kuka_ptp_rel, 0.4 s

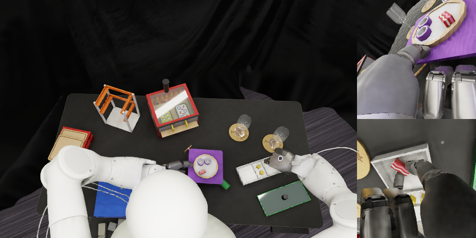R joints 97 -62 -52 69 -132 -36 21, 440 -422 11, 23 -18 -96, -65 -76 -2, 11, tips -45 -89 194, -43 -105 193, -28 -76 99, -8 -78 93, 10 -84 81. L joints 90 -22 -46 94 61 -9 6, 407 -51 77, 25 -97 -7, -7 6 -100, 4, tips -37 93 193, -37 104 193, -19 77 101, 2 79 94, 20 86 84. Camera 63 -15 1165, 46 2 -89, 4 -100 -1

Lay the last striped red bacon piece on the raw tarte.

R: PTP_REL {A1 2.96, A2 -1.82, A3 -0.13, A4 2.42, A5 -0.49, A6 1.75, A7 1.56}
R: GRIP(0.0)
L: GRIP(0.0)
